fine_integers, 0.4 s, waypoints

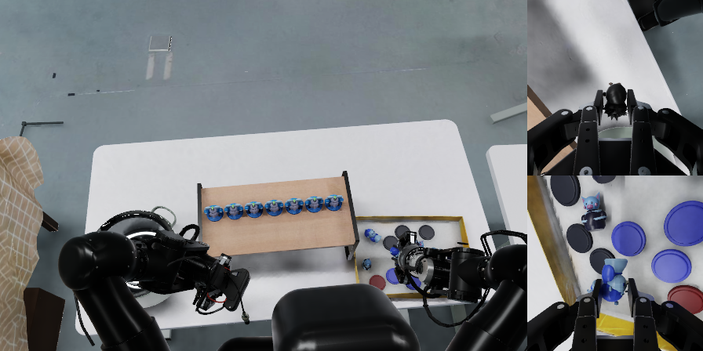R 366 -285 65, 41 7 -91, -90 15 -40, 31. L 256 184 139, 6 -8 -100, -90 42 -8, 30. Camera 10 48 1278, 44 3 -90, 1 -100 -2
36560,-28483,6513,-18077,20788,-3144,3090,25556,18394,13851,-16810,26391,-1488,3020

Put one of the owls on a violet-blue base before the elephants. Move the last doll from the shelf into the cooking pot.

36292,-29726,6425,-14451,21626,-2410,1206,26542,23975,16552,-16065,26637,-437,1167
